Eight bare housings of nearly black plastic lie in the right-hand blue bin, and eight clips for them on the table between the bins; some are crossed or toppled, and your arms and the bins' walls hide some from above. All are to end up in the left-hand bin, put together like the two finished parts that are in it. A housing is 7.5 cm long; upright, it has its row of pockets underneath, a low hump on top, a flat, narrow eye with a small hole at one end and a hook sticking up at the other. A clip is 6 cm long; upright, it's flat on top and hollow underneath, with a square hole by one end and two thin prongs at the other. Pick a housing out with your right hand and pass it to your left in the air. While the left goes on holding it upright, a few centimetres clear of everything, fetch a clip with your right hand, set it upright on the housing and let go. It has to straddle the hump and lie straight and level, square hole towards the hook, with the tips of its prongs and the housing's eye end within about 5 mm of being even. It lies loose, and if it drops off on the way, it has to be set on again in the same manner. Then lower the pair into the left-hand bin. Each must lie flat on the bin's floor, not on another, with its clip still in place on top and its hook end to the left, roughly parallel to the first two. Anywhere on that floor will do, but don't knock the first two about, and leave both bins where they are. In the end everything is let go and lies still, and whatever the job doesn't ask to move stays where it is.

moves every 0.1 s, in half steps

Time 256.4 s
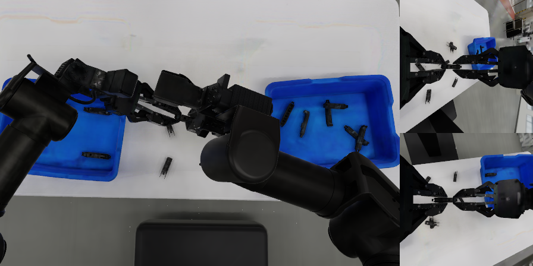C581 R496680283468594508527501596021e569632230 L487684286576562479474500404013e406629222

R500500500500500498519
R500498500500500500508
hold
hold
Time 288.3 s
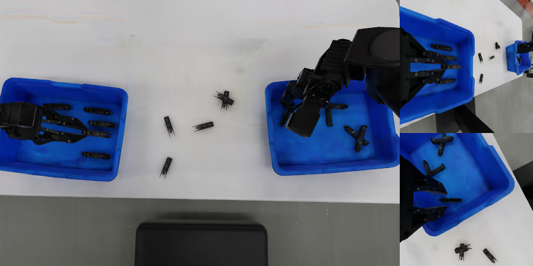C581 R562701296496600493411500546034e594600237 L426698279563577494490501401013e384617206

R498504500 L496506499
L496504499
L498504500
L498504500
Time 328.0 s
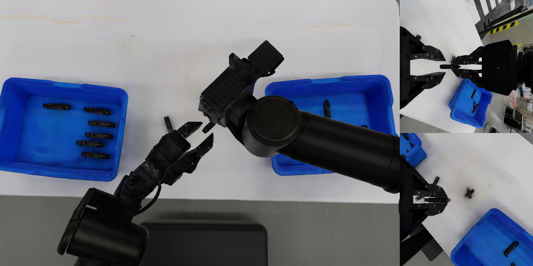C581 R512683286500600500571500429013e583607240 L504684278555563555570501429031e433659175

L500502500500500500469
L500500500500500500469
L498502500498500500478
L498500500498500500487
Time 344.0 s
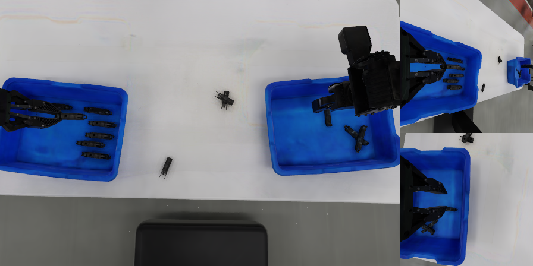C581 R581695295500600504599500511034e604591232 L412691288562578502503500400013e383607211

R531518508496510499500e487520506 L477522503500496502490
R521522507496508501500 L484524502500496502490
R518520504496506499500 L486522500
R518514504498506500500 L486518500500496502490
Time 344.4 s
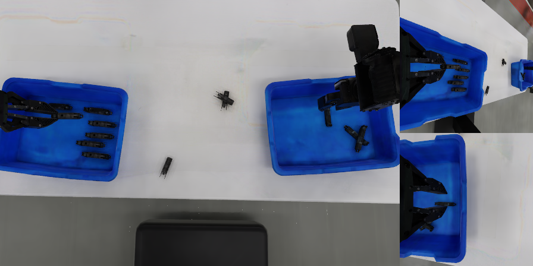C581 R585698296500600502600500506034e601594234 L408694288561579504506501400013e384609212

R516512502 L490516499
R514512502498504500500 L492514499
R510512499 L492514499
R512512500496504499500 L492514499498498500490
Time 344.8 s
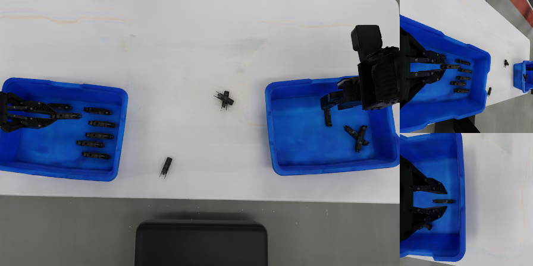C581 R587700297499600501600500504034e600595234 L407697289560580505507501400013e385611213

R512510500 L490514499
R508506501 L496508499
R504504499
hold
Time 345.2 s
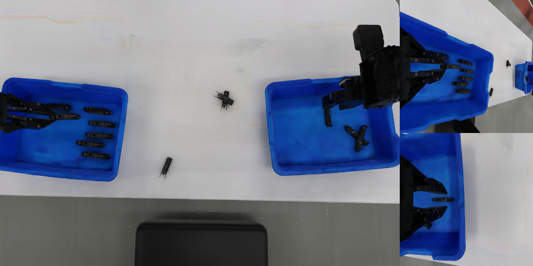C581 R589702297500600500600500502034e597596236 L406698289560580505508500400013e387613214

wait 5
R498516500 L498518498
R496534497 L496536497
R496536497 L497538496
R500528498 L496530497
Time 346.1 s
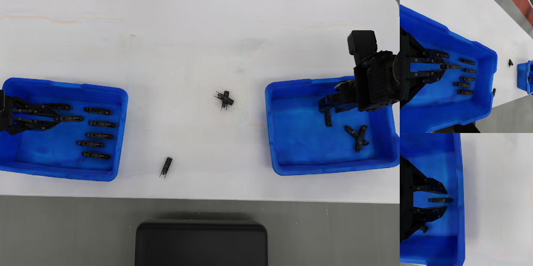C581 R588707297500600500600500503034e596598236 L406704288561579505507500400013e391616217

R500516502 L494518499500498502509
R500512500 L498514500
R500506500 L496512499499500506500
L498514498499500508500
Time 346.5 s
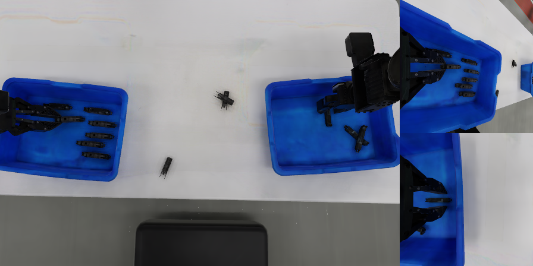C581 R588709297500600500600500503034e595600237 L405707288559581505508500400014e391617217

R500500502500498500466 L498506500498500514500
R500500502500498500466 L498502500499502520500
R500500502500500500476 L502500498499502526500
R498500500500500500488 L504500497498502528500
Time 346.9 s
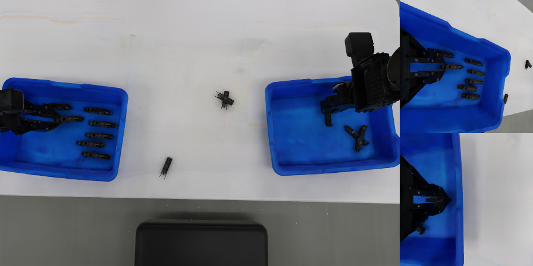C581 R588709297500600500600500503013e594600237 L404708288545589504509500400014e385611213

R500500500500500500488 L506500499498504530500
R500500500500500500488 L506500499498502530500
L506500501498502530500
L504500499498502530500
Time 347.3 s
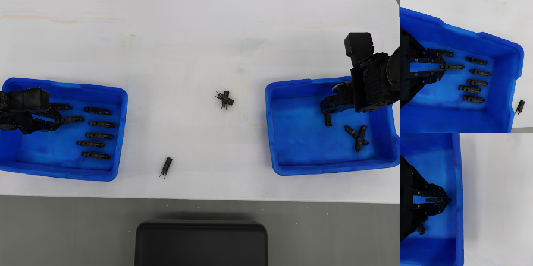C581 R588709297500600499600500503013e594600237 L404709288525597502509500400014e383606212

L504500501499502526500
L504500501499502522500
L504502501498502516500
L504502501498502512500
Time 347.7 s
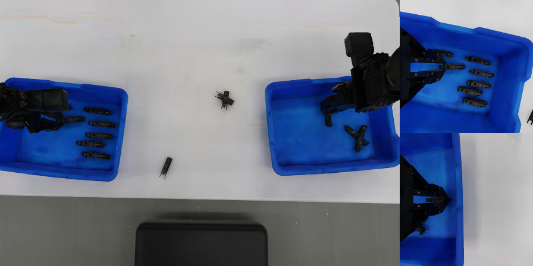C581 R588709297500600499600500503013e594600237 L405709288511599501508500400014e384605213

L500500500499500506514
hold
hold
L498500500500500500493
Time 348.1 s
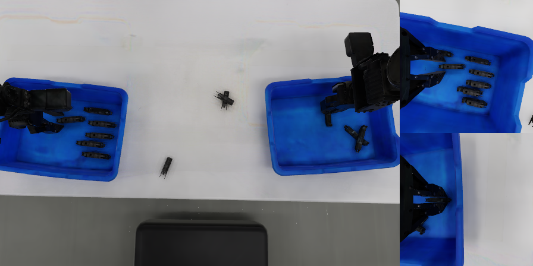C581 R588709297500600499600500503013e594600237 L405709288509600500508500400026e384605214

L498500500500500500490
L498500500500500500492
hold
hold
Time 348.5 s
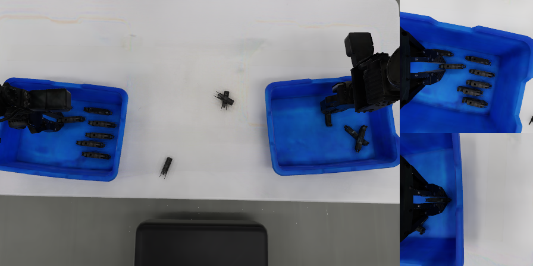C581 R588709297500600499600500503013e594600237 L405709288509600500508500400017e384605214

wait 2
R496482499 L500490500
R492464499500502500490 L500480500
R472452498502508502490 L500470500
R458452494502512502490 L500466502
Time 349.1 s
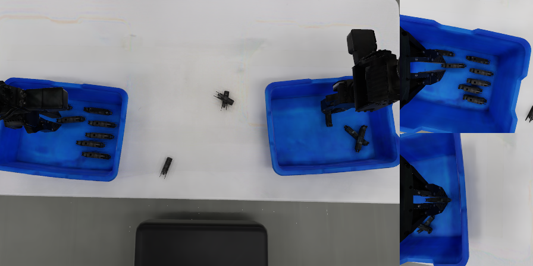C581 R586703295501600499600499499013e598597235 L404705288509600500508499400017e383604213

R445458487502514502490 L499458504
R437460486502516502490 L499452504
R453474488500510502490 L499466504
R461478491502508502490 L529478494503494494514
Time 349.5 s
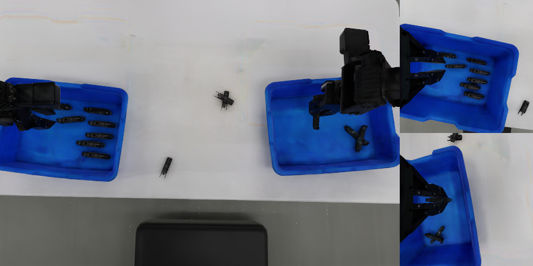C581 R576697293500600499599500490013e603596231 L404698288510600500508500400017e381601211

R461476493502512500490e518506484 L557484481504488486514
R453472488500512502490e516508486 L572482477502488482511e489506476
R461484489500508502490 L549488480502492488500e494508483
R465484489502508502490 L551488481502490488500
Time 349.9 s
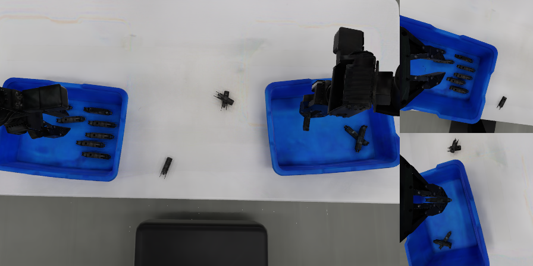C581 R569692291500600500598500481013e606596229 L416694284520598504518500402031e379601207

R457480488500510502490 L559486478502486486500
R451476485500512502490 L570482477504488484500
R463482491500508500490 L549488482504492488500
R465482489500508500490 L547488480504492488500
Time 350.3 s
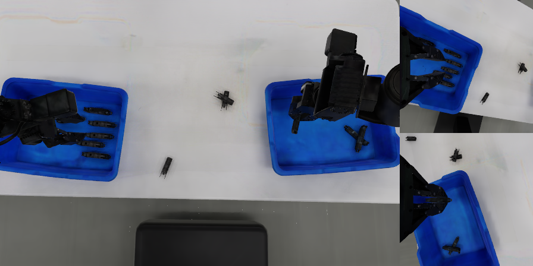C581 R561689288500600499596499473013e608596228 L428692280529595508526500403031e377600204

R459480489502512500490 L559484478504488486500
R450478485502512502490 L570482475504488484500
R463484489500508502490 L549488482504492488500
R463488489500508502490 L545488480503490490500
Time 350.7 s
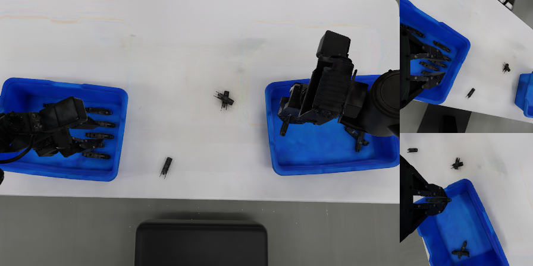C581 R554685286500600500594500465013e608596228 L439689276537592514534500406031e376599202

R455486488500512500490 L557484477506486487500
R446484483500512500490 L570482473506488485500
R459490487500508502490 L545490480503492490500
R459496487500508502490e492514503 L547488480505492491500
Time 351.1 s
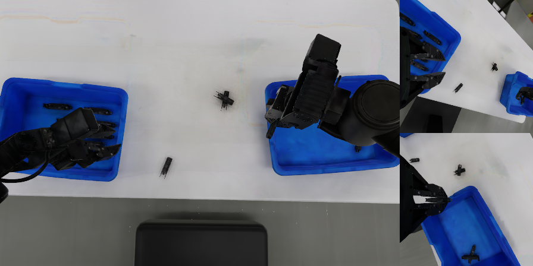C581 R546683284500600500590500457013e607597229 L450685273544587521543500410031e375599199

R453498486500512500490 L557484479508488487500
R440498480500512502490 L570482473506488483500
R459498487500508502490 L547488480504492488500
R459498487500508502490 L547488480505492491500
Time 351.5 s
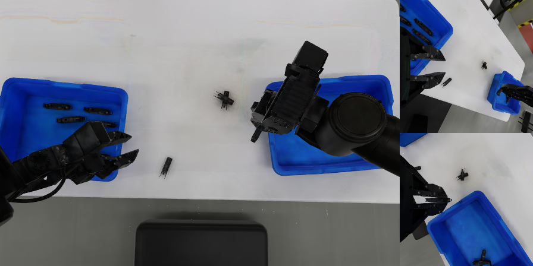C581 R538683281500600500586500449013e604599230 L462682269550582529550500414031e375599198

R453498486500514500490 L559484480508488487500
R442498480500512500490 L571484469508488485500
R460500485500508502490 L548490476505492491500
R459500487500508502490 L550490472505492491500
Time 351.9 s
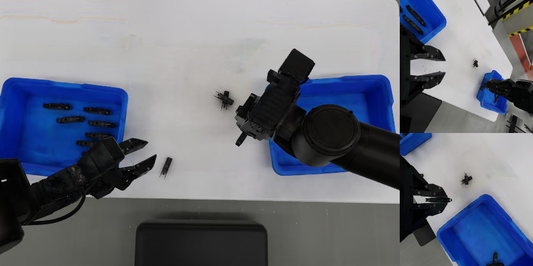C581 R529683279500600500581500442013e600602233 L472679266553576538558501418031e375601197

R453500486500514500490 L562486476510488487500e507530495
R442498480500512500490 L575486466508488485500e511542495
R459498487500508500490 L552490475504492488500
R459498489500508502490 L554490475506492489500
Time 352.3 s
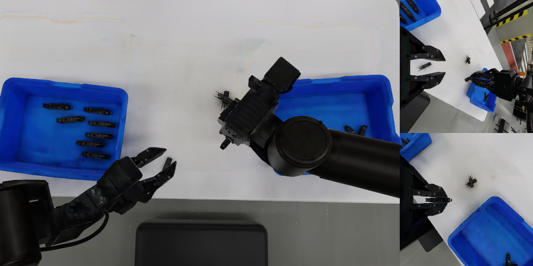C581 R521683276500600500576500435013e594604236 L484676262555569547565501424031e376607196

R455498488502512502490 L559488480510486489500
R450498483500512500490 L569490467508490487500
R460498485500510500490 L554492473508492489500
R477500493 L536508491503496494500
